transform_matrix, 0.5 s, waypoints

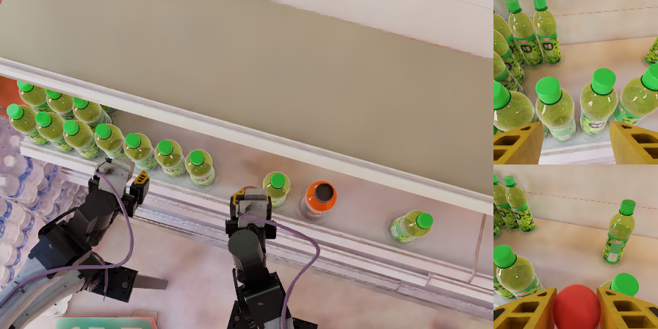R 257 -100 269, 88 26 -39, 29 -96 0, 29. L 239 163 249, 86 -10 -50, -11 -99 1, 50. Camera 56 -145 1495, 21 6 -98, 28 -96 0
right matrix: 0.377 0.286 0.881 0.257 0.116 -0.958 0.261 -0.100 0.919 0.004 -0.394 0.269; gripper: 0.029
left matrix: 0.498 -0.109 0.860 0.239 -0.050 -0.994 -0.097 0.163 0.866 0.006 -0.501 0.249; gripper: 0.050

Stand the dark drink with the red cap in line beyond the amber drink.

right matrix: 0.405 -0.080 0.911 0.234 -0.027 -0.997 -0.076 -0.267 0.914 0.006 -0.406 0.274; gripper: 0.000
left matrix: 0.499 -0.109 0.860 0.239 -0.050 -0.994 -0.097 0.163 0.865 0.006 -0.501 0.249
